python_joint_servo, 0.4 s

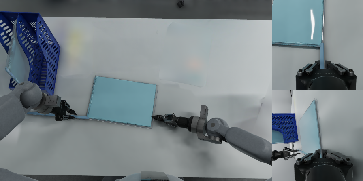R joints -30 35 -61 93 128 -19 -17, 350 -27 10, 23 89 -40, -17 -37 -91, 6. L joints 151 13 -74 -94 -28 -2 50, 341 337 22, -5 -42 -91, -100 6 3, 15. Camera 94 48 1249, 30 1 -96, 3 -100 0
right.servo_j([-0.517, 0.616, -1.061, 1.631, 2.231, -0.340, -0.291])
right.gripper.move(0.006)
left.servo_j([2.634, 0.232, -1.288, -1.643, -0.485, -0.035, 0.873])
left.gripper.move(0.015)

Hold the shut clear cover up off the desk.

right.servo_j([-0.515, 0.614, -1.062, 1.633, 2.229, -0.341, -0.291])
right.gripper.move(0.000)
left.servo_j([2.636, 0.245, -1.290, -1.652, -0.486, -0.027, 0.867])
left.gripper.move(0.000)
